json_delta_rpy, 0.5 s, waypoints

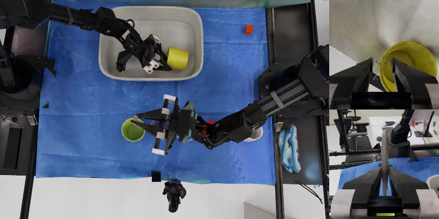R -157 48 243, 18 98 -2, 98 -18 1, 7. L 69 -35 60, -32 -74 -60, 87 3 -50, 26. Camera -270 -28 896, 21 0 -98, 2 -100 0

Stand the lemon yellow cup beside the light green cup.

{"right": {"position": {"x": 0.0, "y": 0.0, "z": 0.2}, "rotation": {"roll": 0.1, "pitch": 0.0, "yaw": 0.0}, "grip": 0.00}, "left": {"position": {"x": 0.7, "y": 0.2, "z": 1.6}, "rotation": {"roll": 0.1, "pitch": -0.7, "yaw": 0.0}, "grip": 0.00}}
